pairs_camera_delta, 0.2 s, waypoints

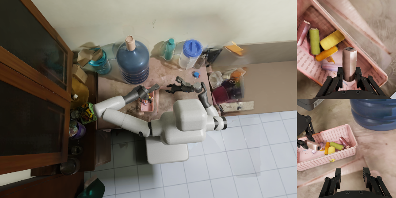R 165 -91 1357, -87 -2 49, 26 -87 42, 39. L 6 14 1376, 18 22 96, 68 67 -29, 20. Camera 1419, 0 -29 -96

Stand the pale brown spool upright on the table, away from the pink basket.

R: position x=-12 y=+0 z=+1 rotation rx=-12.7 ry=-9.4 rz=+4.5 grip=+1 | L: position x=+10 y=-21 z=-8 rotation rx=+2.7 ry=+5.3 rz=-4.8 grip=-9
